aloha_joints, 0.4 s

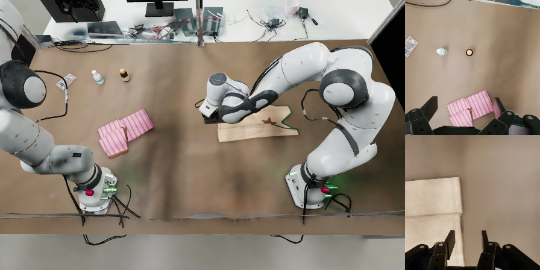R joints 20 19 36 -129 -21 144 -112, 306 -75 90, 4 1 -100, -4 100 1, 44. L joints 0 2 -6 -83 -1 89 -13, 574 470 500, 6 -3 -100, 11 -99 4, 88. Camera -267 -25 1099, 43 1 -90, -1 -100 -2
[-0.006, 0.038, -0.097, -1.454, -0.025, 1.554, -0.218, 1.00, 0.352, 0.338, 0.624, -2.247, -0.373, 2.514, -1.949, 0.50]

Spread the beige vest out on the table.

[-0.006, 0.038, -0.097, -1.454, -0.025, 1.554, -0.218, 1.00, 0.346, 0.452, 0.587, -2.086, -0.367, 2.427, -2.048, 0.49]
